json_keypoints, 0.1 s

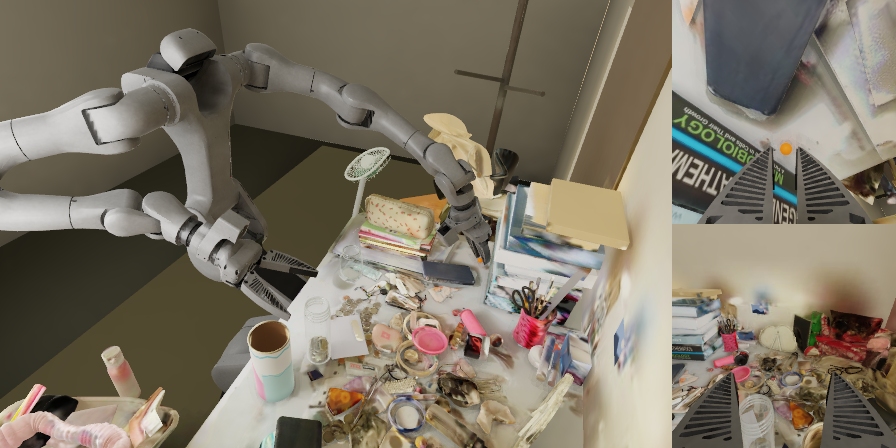R 374 -267 241, 94 -1 -34, -1 -100 1, 119. L 728 274 23, 36 29 -89, -68 74 -4, 29. Camera 649 -800 815, -29 77 -57, 94 35 0
{"right": {"points": [261.1, -265.4, 280.7, 374.9, -197.8, 239.5, 373.4, -336.5, 241.5]}, "left": {"points": [684.7, 238.9, 129.0, 711.4, 291.7, 21.7, 744.6, 255.6, 23.4]}}

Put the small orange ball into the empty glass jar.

{"left": {"points": [683.1, 238.8, 125.9, 709.1, 292.1, 18.6, 743.1, 255.1, 20.2]}}
